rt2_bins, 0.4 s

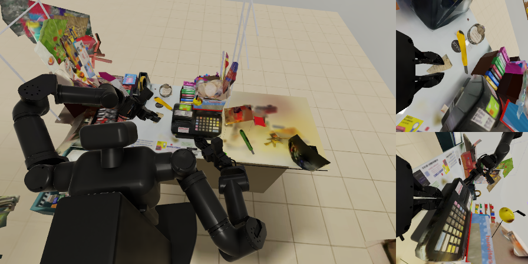R 262 -301 48, 84 48 -25, 49 -87 -4, 0. L 446 -88 26, 30 -49 -82, -84 -55 2, 24. Camera -294 -229 943, 55 -8 -83, -12 -99 2

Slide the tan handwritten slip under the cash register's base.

0 128 128 128 128 128 128 255 117 117 128 123 125 88 196
